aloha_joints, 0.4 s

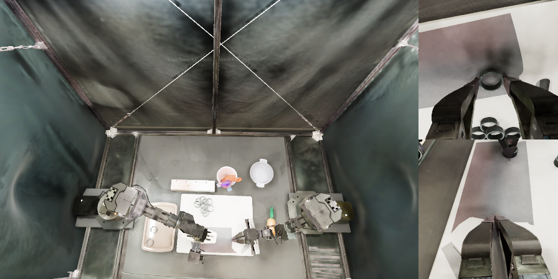R joints 30 19 62 24 -52 -4, -133 -103 17, -13 86 -48, 99 15 -1, 0. L joints -17 25 8 2 58 79, -116 55 20, 1 1 -100, 14 99 1, 30. Camera -219 15 1234, 45 1 -89, 2 -100 0
[-0.304, 0.434, 0.136, 0.031, 1.016, 1.383, 0.46, 0.516, 0.326, 1.074, 0.422, -0.908, -0.065, 0.00]

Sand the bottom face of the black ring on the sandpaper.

[-0.298, 0.494, 0.027, 0.024, 1.088, 1.389, 0.22, 0.518, 0.323, 1.077, 0.414, -0.885, -0.075, 0.00]
